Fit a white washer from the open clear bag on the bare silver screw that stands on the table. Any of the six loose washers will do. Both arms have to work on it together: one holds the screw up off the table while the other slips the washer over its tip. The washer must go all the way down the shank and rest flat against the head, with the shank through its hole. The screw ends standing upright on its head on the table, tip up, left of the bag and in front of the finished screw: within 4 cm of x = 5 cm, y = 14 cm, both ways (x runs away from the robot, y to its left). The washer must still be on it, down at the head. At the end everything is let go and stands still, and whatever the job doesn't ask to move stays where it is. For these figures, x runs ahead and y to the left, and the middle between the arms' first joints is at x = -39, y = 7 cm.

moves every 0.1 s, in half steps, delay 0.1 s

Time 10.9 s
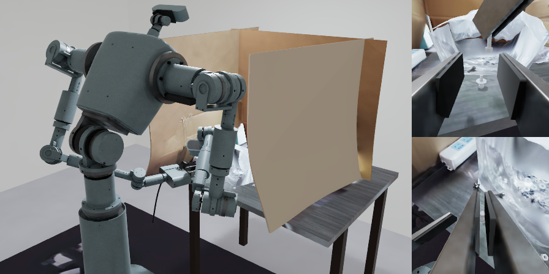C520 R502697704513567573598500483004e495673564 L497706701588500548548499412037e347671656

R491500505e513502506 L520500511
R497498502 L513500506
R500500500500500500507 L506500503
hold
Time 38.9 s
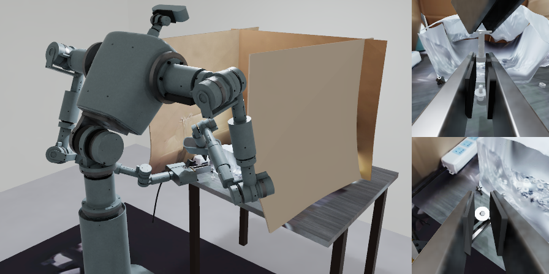C520 R501694704517567573598500478016e526671574 L502706703588501547547499412009e350674667

R500504500
R500506500
R499506498
R499506498
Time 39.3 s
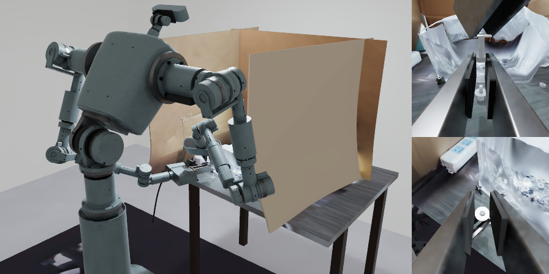C520 R501695704517567573598500478016e527671574 L502705703588501547547500412009e350674667

R500504500e514496504
R500504500e516496505
R500504500
R500506500
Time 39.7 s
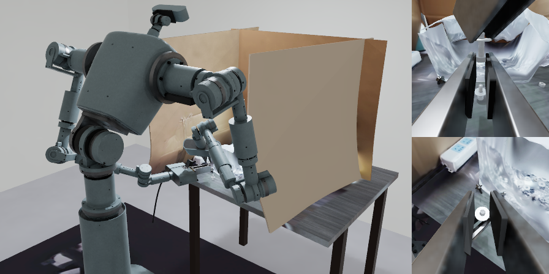C520 R501696704517567573598500478016e528671574 L502706703588501547547499412009e350674667

R500506500
R500506500
R500504500
hold
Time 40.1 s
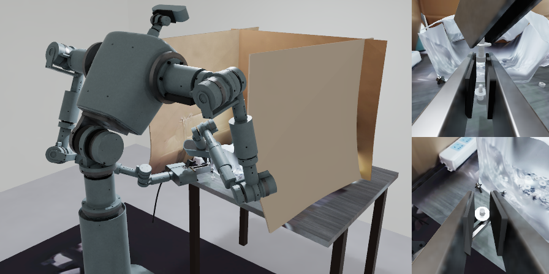C520 R501697704517567572598500478016e528671574 L502706703588501547547499412009e350674667

hold
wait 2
R500500500500500500514
R500500500500500500507
hold
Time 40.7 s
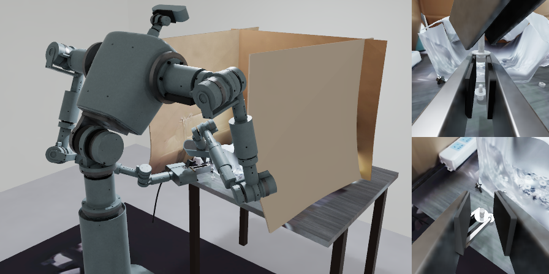C520 R501697704517567572598500478025e528671574 L502706703588501547547499412009e350674667

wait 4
R500498500
R500496500
R498496501500500500495
R500494500500500500495
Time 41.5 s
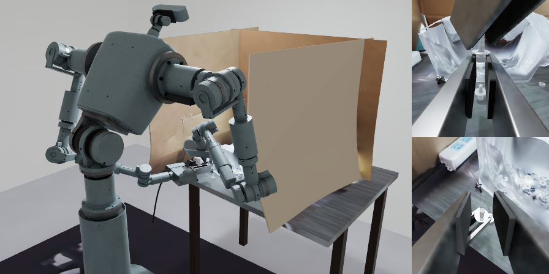C520 R502698704517567572597500478020e528671574 L502706703588501547547499412009e350674667

R500496500500500500493
R500500500500500500493
R500500500500500500494
R500500500500500500495
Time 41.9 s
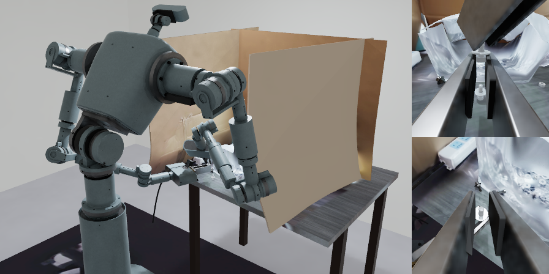C520 R502698704517567572597500478012e528671574 L502706703588501547547499412009e350674667

R500500500500500500495
R500500500500500500495
R500500500502500499495 L500500500500500500527
R500500500500500500495 L500498500500500500527
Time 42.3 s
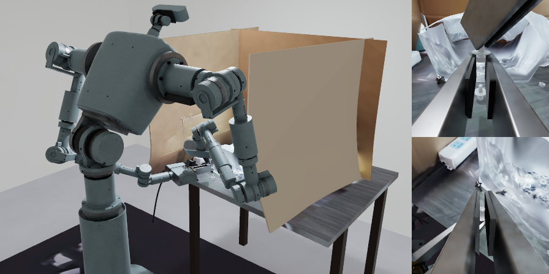C520 R502698704517567572597499478004e528671574 L502706703588501547547499412022e350674667

L500500500500500500514
hold
R500500500502500499507
hold
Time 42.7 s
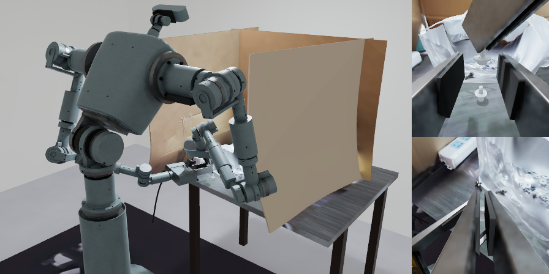C520 R501698704517567572597500478004e528671574 L502705703588501548548499412036e350674667

L488500495
L476500491
R498500505e510496510 L452500477
R494502510e509496516 L432502465
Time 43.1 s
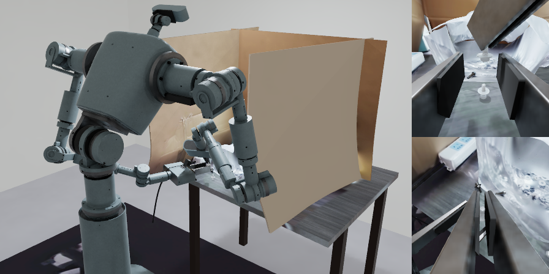C520 R501697704517567572597500478004e528671574 L498705702588500548548500412036e347674667

R487504521500496500500 L419506459
R480506530 L416504458e428474470
R477514536500496500500 L420504460e432472465
R474524540500494500500 L425506462
